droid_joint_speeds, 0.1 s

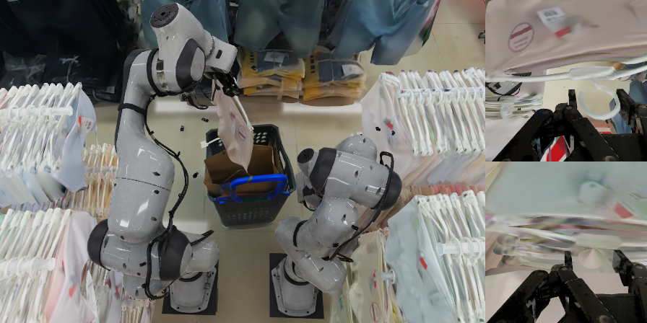R joints -50 8 30 -157 -74 145 132, 316 -375 621, -10 -48 -87, 99 5 -13, 49. L joints -10 -29 0 -106 -20 95 58, 414 35 1214, 25 -39 -89, 94 34 11, 47. Camera -260 -13 1983, 48 2 -88, 3 -100 -1

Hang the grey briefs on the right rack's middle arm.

[-0.03, -0.07, 0.01, -0.06, 0.19, 0.15, -0.18, 0.79, 0.00, 0.00, 0.00, 0.00, 0.00, 0.00, 0.00, 0.80]
